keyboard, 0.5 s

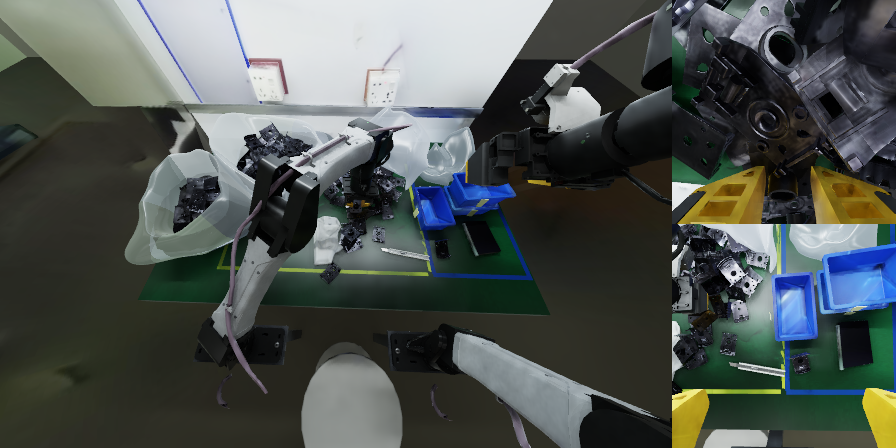R 278 235 219, 0 89 46, 100 2 -3, 94. L 64 502 351, -1 100 0, 100 1 -3, 26. Camera 536, -1 88 48, 100 1 0

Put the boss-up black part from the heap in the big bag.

L> x21
